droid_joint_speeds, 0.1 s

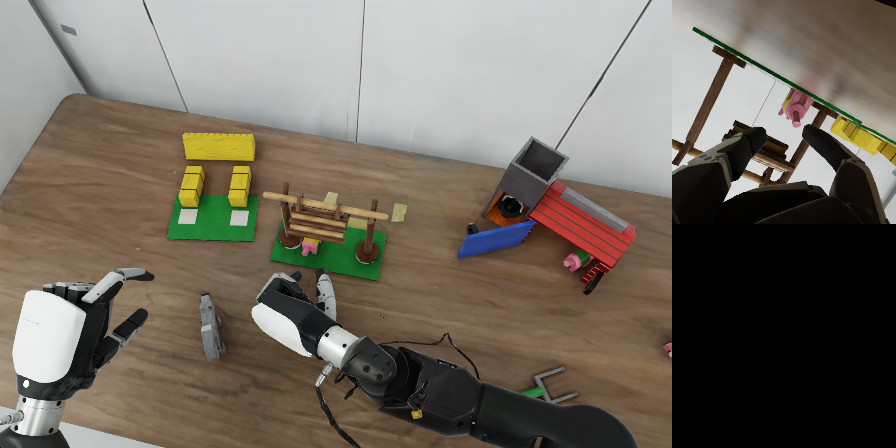R joints -48 -21 80 -3 -126 -11 15, 450 65 44, 98 2 -20, -12 87 -48, 29, tips -9 130 178, -6 181 173, -12 129 110, -34 125 105, -51 127 109. L joints 24 21 4 -42 55 4 2, 327 247 165, 64 -48 -60, 64 -11 76, 45, tips 55 123 171, 51 189 164, 41 132 105, 62 129 97, 78 128 96. Camera 169 -42 764, 46 10 -88, 22 -98 0

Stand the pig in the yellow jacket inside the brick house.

[-0.12, 0.08, 0.11, 0.10, 0.17, 0.07, 0.03, 0.64, 0.000, 0.000, 0.000, 0.000, 0.000, 0.000, 0.000, 0.000, 0.000, 0.000, 0.000, 0.000, 0.000, 0.000, 0.000, 0.00, 0.00, 0.00, 0.00, 0.00, 0.00, 0.00, 0.51, 0.000, 0.000, 0.000, 0.000, 0.000, 0.000, 0.000, 0.000, 0.000, 0.000, 0.000, 0.000, 0.000, 0.000, 0.000]
